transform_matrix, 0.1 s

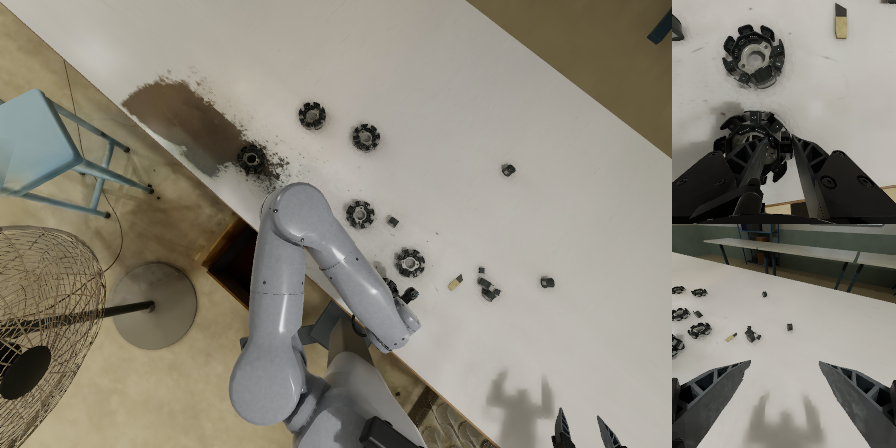R 253 -406 235, 74 30 -60, 38 -92 2, 78. L 227 32 47, 19 -5 -98, -24 -97 1, 27. Camera 220 214 1015, 10 7 -99, 57 -82 0
right matrix: 0.549 0.382 0.743 0.253 0.243 -0.924 0.295 -0.406 0.799 0.018 -0.601 0.235; gripper: 0.078
left matrix: 0.953 -0.238 0.187 0.227 -0.233 -0.971 -0.052 0.032 0.194 0.006 -0.981 0.047; gripper: 0.027

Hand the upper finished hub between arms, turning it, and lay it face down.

right gripper: 0.075
left matrix: 0.953 -0.238 0.188 0.227 -0.233 -0.971 -0.052 0.032 0.195 0.006 -0.981 0.047; gripper: 0.000
